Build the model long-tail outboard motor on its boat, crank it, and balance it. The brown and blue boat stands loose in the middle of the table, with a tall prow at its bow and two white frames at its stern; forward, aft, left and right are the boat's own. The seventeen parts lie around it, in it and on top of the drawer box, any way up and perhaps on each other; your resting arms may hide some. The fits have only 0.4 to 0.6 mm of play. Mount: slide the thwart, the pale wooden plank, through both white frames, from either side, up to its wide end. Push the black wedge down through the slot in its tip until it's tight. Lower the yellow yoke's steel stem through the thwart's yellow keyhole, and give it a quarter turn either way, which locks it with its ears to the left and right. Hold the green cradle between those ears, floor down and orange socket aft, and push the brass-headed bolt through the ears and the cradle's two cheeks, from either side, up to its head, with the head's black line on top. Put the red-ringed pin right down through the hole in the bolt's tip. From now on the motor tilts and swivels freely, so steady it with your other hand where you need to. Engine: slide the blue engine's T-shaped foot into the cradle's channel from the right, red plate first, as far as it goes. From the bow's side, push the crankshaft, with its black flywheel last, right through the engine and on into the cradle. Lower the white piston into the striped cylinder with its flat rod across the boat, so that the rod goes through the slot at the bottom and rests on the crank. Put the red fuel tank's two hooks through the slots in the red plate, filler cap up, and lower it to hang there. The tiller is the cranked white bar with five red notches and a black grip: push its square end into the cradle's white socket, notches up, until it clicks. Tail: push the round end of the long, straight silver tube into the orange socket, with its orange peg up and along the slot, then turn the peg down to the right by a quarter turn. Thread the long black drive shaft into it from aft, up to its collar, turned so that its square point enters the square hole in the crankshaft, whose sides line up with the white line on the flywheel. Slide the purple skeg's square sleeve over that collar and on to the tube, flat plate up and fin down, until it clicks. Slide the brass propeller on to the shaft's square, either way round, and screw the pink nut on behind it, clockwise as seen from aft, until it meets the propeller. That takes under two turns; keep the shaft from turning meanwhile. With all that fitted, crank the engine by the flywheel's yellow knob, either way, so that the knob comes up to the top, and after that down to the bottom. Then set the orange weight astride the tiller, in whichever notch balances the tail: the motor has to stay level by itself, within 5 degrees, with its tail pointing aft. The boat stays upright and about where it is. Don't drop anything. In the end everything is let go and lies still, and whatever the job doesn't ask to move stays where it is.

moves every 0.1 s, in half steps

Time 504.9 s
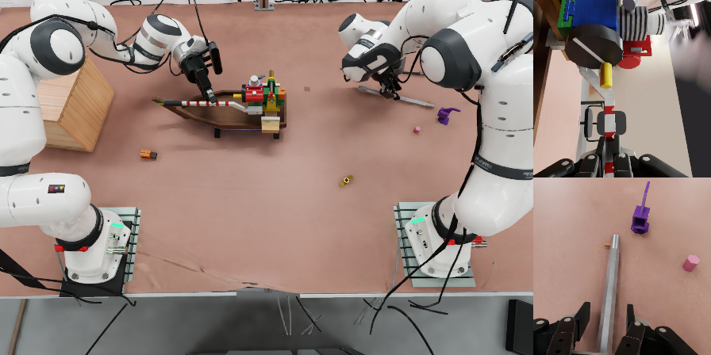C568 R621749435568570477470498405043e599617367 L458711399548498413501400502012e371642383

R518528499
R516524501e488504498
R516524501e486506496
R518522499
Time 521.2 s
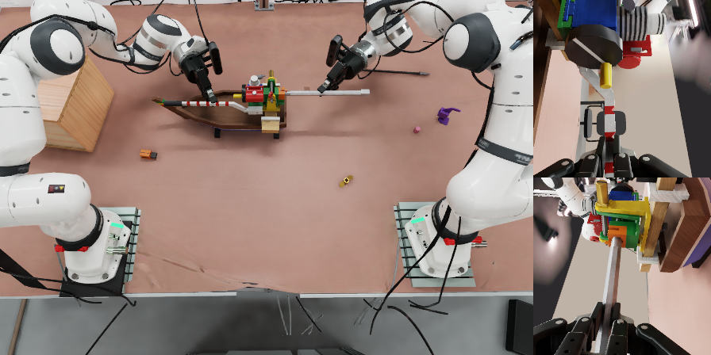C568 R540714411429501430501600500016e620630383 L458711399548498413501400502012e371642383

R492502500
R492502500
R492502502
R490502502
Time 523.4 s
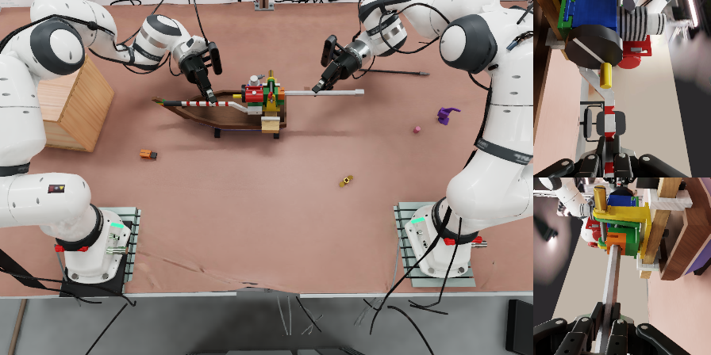C568 R536714411429501430501600500016e619631383 L458711399549498413501400503012e371642383

hold
hold
hold
hold
R500500500502500500532
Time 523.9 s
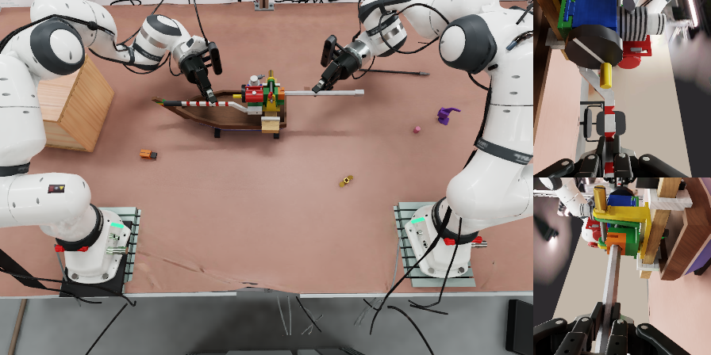C568 R536714411429501430501600500016e619631383 L458711399549498413501400503012e371642383

R500500500502500500532
R500500500502500500532
R502502500502500500522
R506504502502500500510
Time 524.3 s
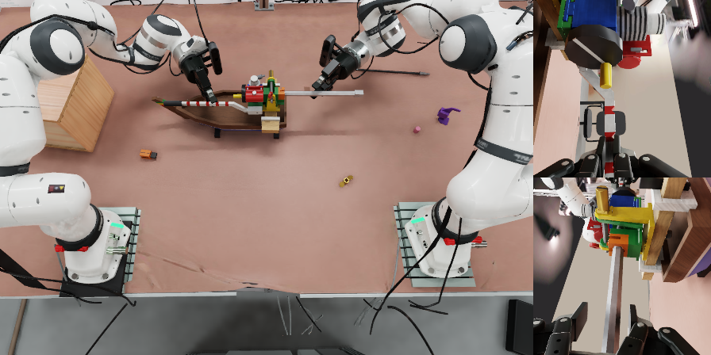C568 R535713411429500429500600500048e619631383 L458711399549498413500400503012e371642383

R508506502
R508506502
R508506502
R508504502
R506504500
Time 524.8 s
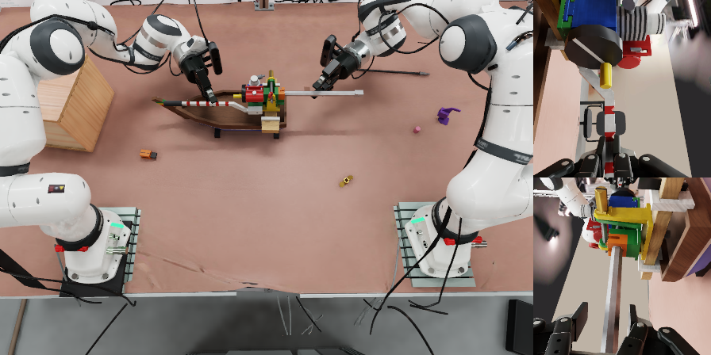C568 R536714411429500430500600500048e619631383 L458711399548498413500400503012e371642383

R504502500
hold
R502502498516498501500
R502502498532498499500
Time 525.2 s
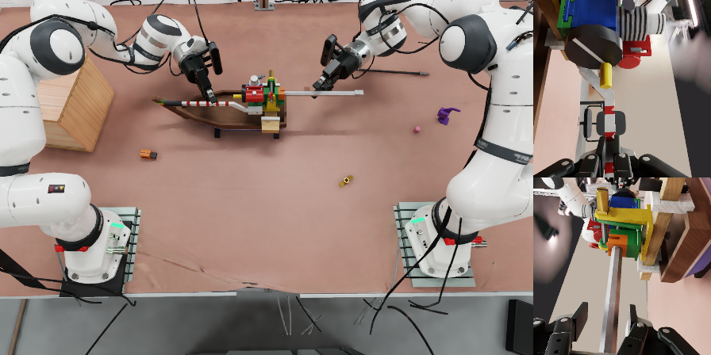C568 R536714411429500430499600501048e619631383 L458711399548498413500400503012e371642383

R502500498546498498500
R504494492556496496500
R505490484558496494500
R507490474560496492500
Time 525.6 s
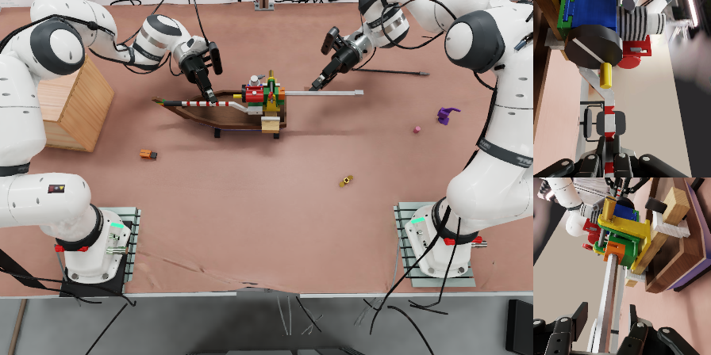C568 R535715415428517433497596528048e618624379 L458711399548498413500400503012e371642383

R509492470560496492500
R511494468558498492500
R515496469558498492500
R517498469558498492500
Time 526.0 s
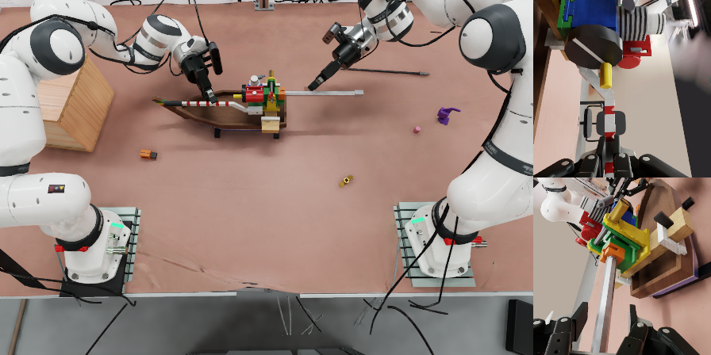C568 R534714415428536441498584554048e617613370 L458711399548498413500400503012e371642383

R519498469558498492500
R519496469558498492500
R517494471558498494500
R515492471558498494500
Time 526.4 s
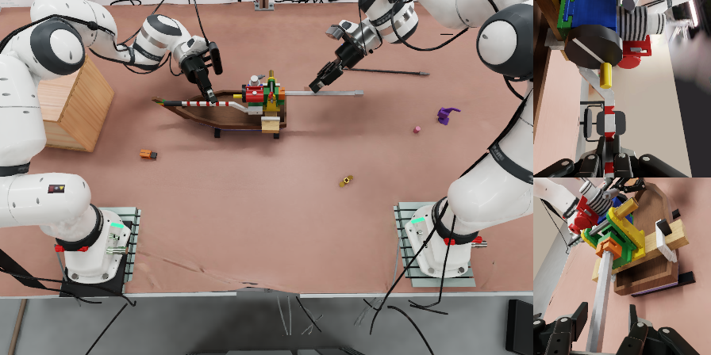C568 R535715414429551452498567574048e617604361 L458711399548498413500400503012e371642383

R511490472556500496500
R509488472556502498500
R507488474556502500500
R509488474556502500500
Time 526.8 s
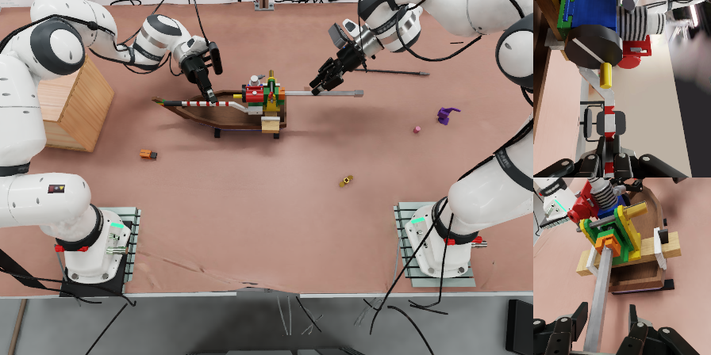C568 R535715414429564470498540592048e618596349 L458711399548498413500400503012e371642383

R511488474556502500500
R511488474556502498500
R511488474556502498500
R511488474556502498500
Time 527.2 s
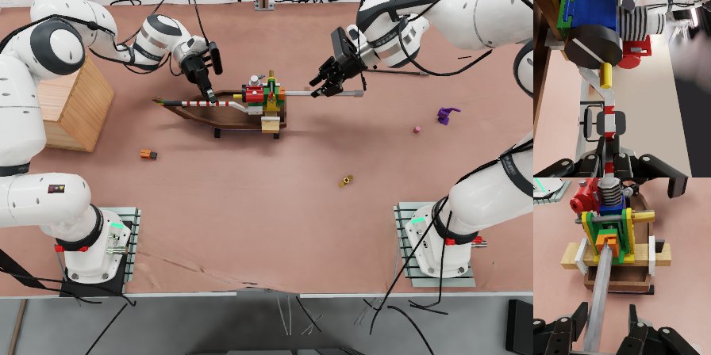C568 R535715414429569487498516599048e618592340 L458711399548498413500400503012e371642383

R513486474540502497500
R515488477524502497500
R513486482510502498500
R510486488506502500500
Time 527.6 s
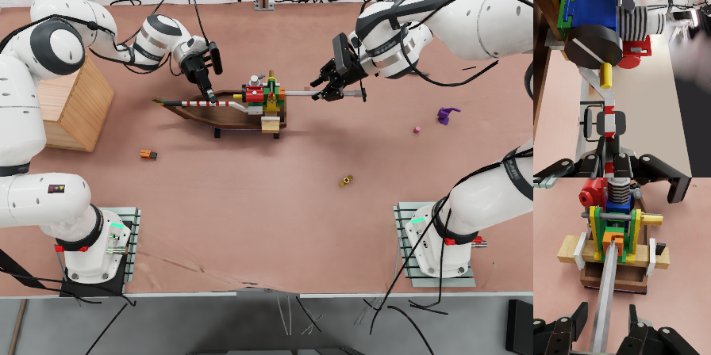C568 R535715412429571498498500600048e618590334 L458711399548498413500400503012e371642383

R508488490
R508488490
R508488488
R504490490
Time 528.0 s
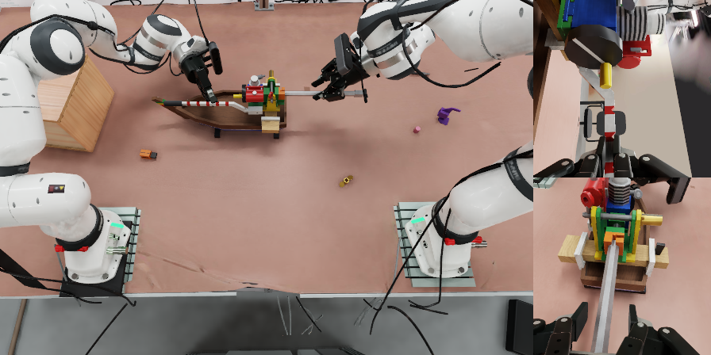C568 R536715412429571499498499600048e619589333 L458711399548498413500400502012e371642383

R502492492
R498496496
hold
R496504500
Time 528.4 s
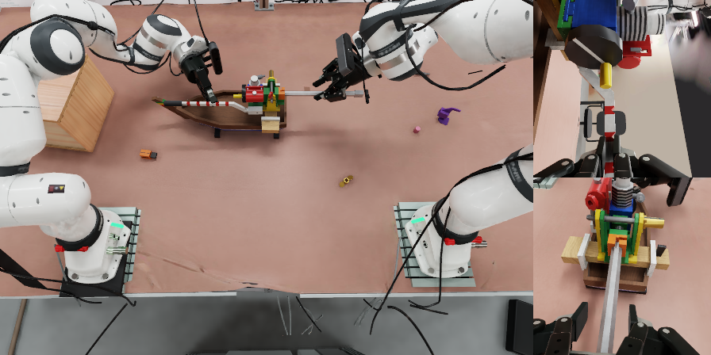C568 R536713411429571500499498600048e619589331 L458711399548498413500400502012e371642383

R496504502
R498504502
R498504504
R498504504
R498504504
R498504504
R498504504
R498508502498502502500
R500510502496502502500
R500512502494500502500
